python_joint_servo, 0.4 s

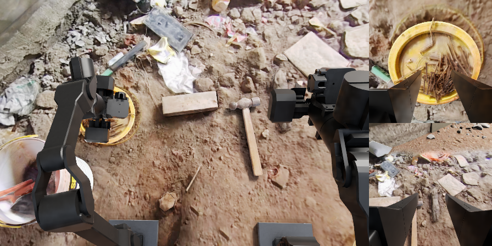R joints 1 69 74 -44 0 0, 349 -205 301, 77 1 -64, 1 -100 0, 44. L joints 12 110 78 -49 -4 106, 376 305 57, 14 9 -99, -99 6 -13, 48. Camera 126 4 836, 27 8 -96, 2 -100 -7
right.servo_j([0.012, 1.201, 1.285, -0.772, 0.001, 0.003])
right.gripper.move(0.044)
left.servo_j([0.211, 1.921, 1.354, -0.847, -0.062, 1.845])
left.gripper.move(0.048)

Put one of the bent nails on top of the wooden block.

left.servo_j([0.208, 1.923, 1.346, -0.838, -0.069, 1.847])
left.gripper.move(0.046)
